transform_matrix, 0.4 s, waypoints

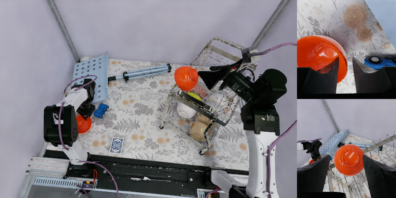R 307 -185 481, 75 66 2, 64 -72 -28, 70. L 277 377 48, -4 43 -90, 89 -40 -23, 27. Camera -123 6 954, 52 2 -85, 8 -100 2
right matrix: 0.170 0.638 0.751 0.307 -0.219 -0.719 0.660 -0.185 0.961 -0.276 0.017 0.481; gripper: 0.070
left matrix: 0.457 0.888 -0.039 0.277 0.811 -0.398 0.428 0.377 0.365 -0.228 -0.903 0.048; gripper: 0.027

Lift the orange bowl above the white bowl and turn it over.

right matrix: 0.192 0.608 0.770 0.335 -0.200 -0.744 0.637 -0.169 0.961 -0.276 -0.021 0.446
left matrix: 0.439 0.898 0.032 0.276 0.847 -0.426 0.317 0.352 0.299 -0.113 -0.948 0.132; gripper: 0.033
